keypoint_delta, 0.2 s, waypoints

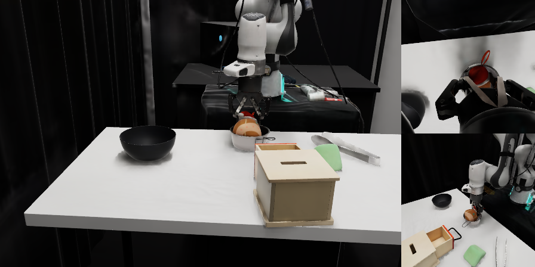R 157 406 1186, 0 100 0, 98 0 -18, 62. Camera 472, 0 35 94, 100 0 0

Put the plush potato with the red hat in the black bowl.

R501497501539500493461500507
